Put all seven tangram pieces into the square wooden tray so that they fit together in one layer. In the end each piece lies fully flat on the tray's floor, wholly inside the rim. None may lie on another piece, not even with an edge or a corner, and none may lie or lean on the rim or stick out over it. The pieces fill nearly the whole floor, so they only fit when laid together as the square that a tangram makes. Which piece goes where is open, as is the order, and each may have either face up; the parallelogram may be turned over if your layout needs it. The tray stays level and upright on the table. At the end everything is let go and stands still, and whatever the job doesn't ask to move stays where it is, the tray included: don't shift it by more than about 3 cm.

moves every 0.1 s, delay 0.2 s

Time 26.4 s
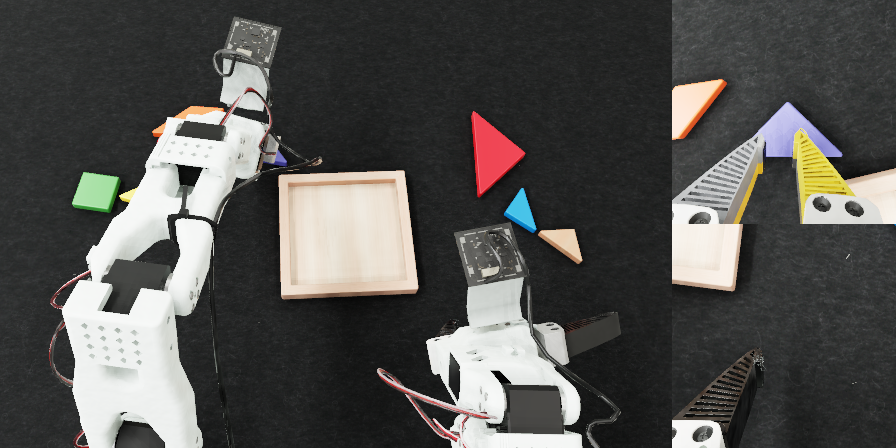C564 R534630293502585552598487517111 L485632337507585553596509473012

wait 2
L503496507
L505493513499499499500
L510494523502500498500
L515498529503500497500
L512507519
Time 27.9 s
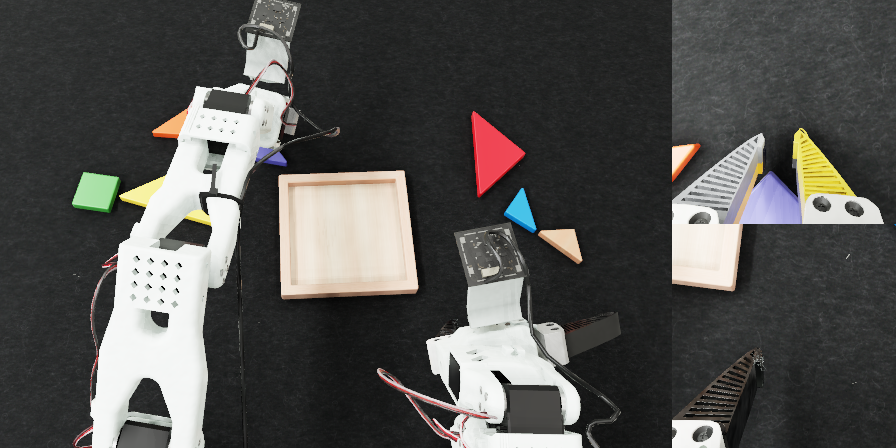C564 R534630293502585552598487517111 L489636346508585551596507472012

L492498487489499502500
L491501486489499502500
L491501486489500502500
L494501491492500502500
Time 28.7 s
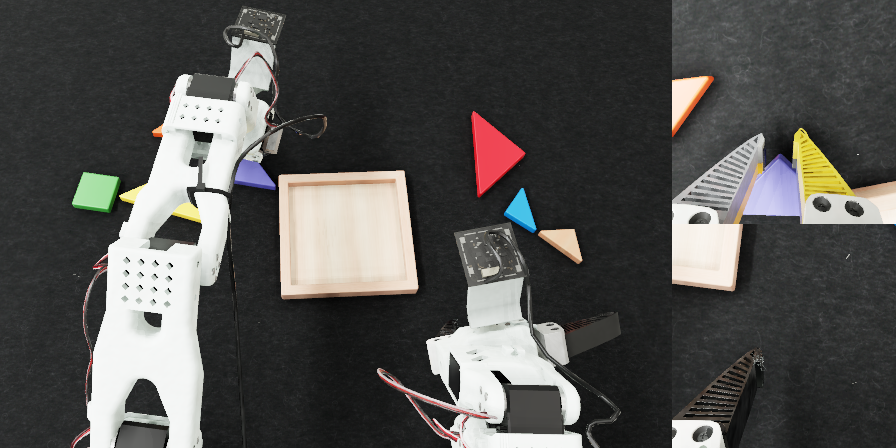C564 R534630293502586552598487517111 L485636338504595531596505473012

L504488504504500499500
L503488503
L502489502
L502492499499490496500
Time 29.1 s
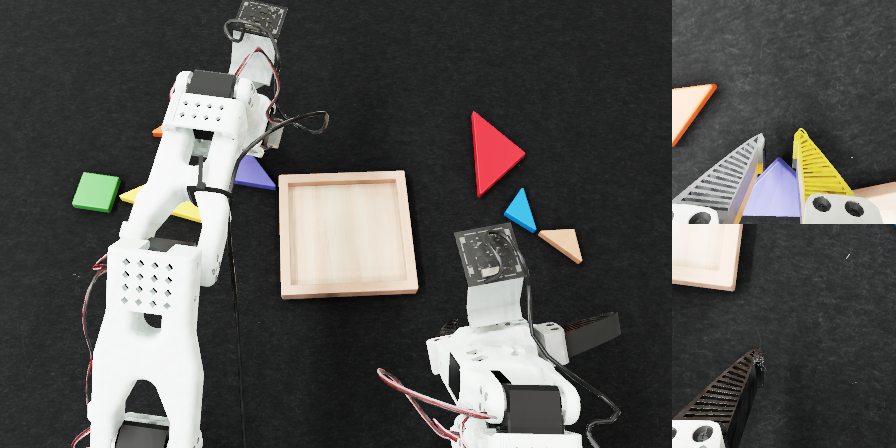C564 R534630293502586552598487517111 L486634339505594534596505473012

L502493498497479492500
L502494497495466488505
L501497495492457486505
L501498495492454486510
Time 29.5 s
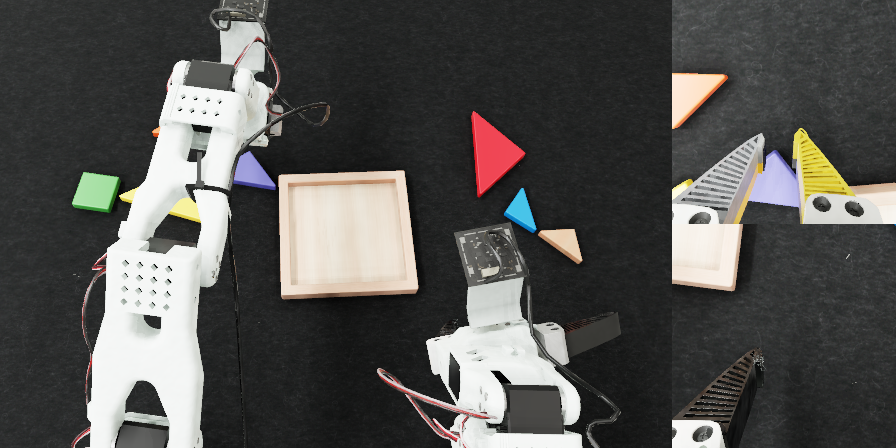C564 R534630293502586552598487517111 L486631339505594533600496495013

L500498495493454487508
L499498495493453488511
L498500493492453489508
L498502492492453490511
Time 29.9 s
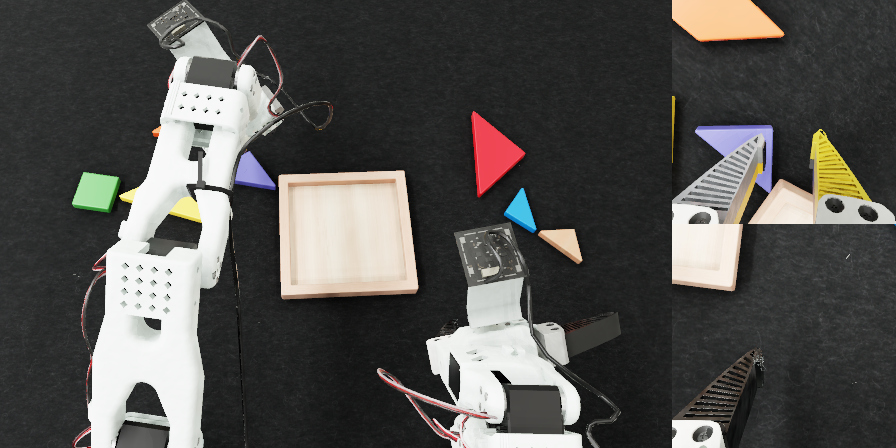C564 R534630293502586552598487517111 L485630337505596527577479561023

L497501491492453491508
L497501491494456492511
L498501492496459493508
L499508494496469495505
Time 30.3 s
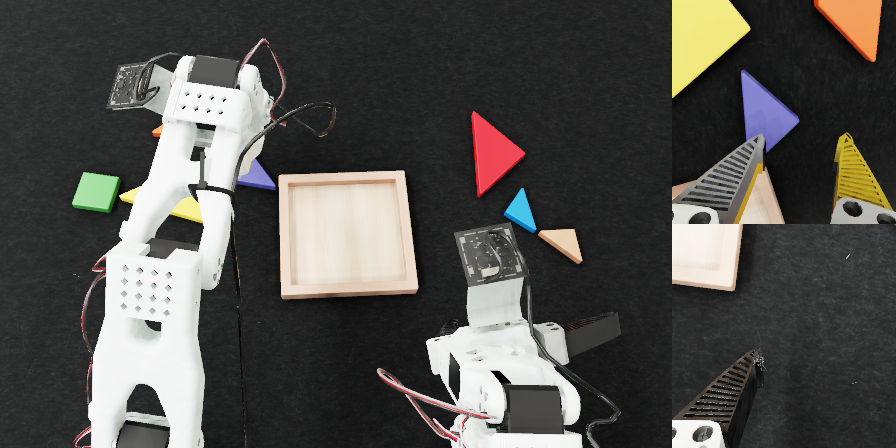C564 R534630293502586552598487517111 L484631334504598520515479597035

L501514496496478497500
L501510498497489499500
L500504499
hold
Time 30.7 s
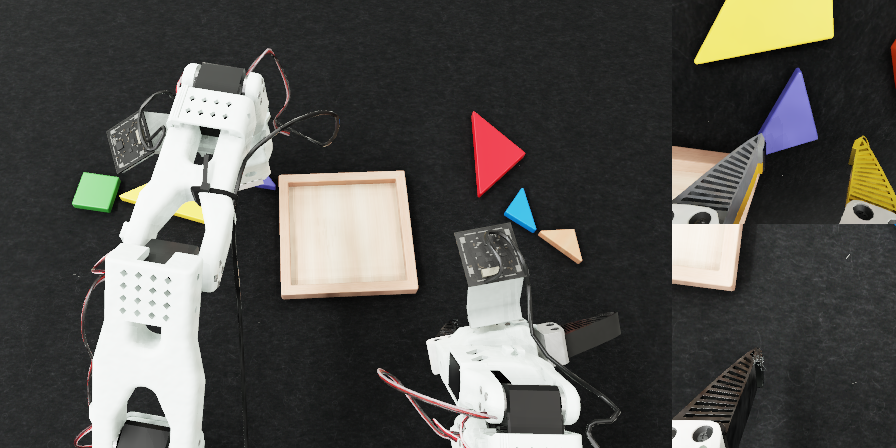C564 R534630293502586552598487517111 L483633331503598517473485595041

hold
hold
hold
hold
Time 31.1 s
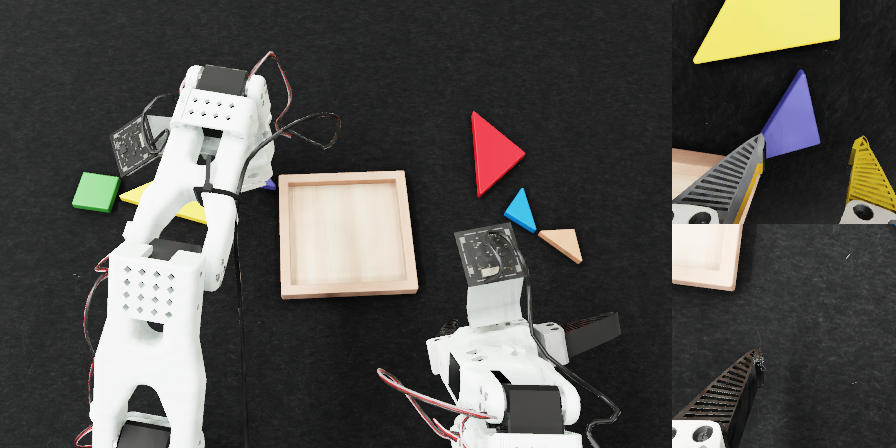C564 R534630293502586552598487517111 L483634332503599517473485595041

hold
L497496500500507501500
L495491500501515502500
L495492500501525504500
L495496498501530505500
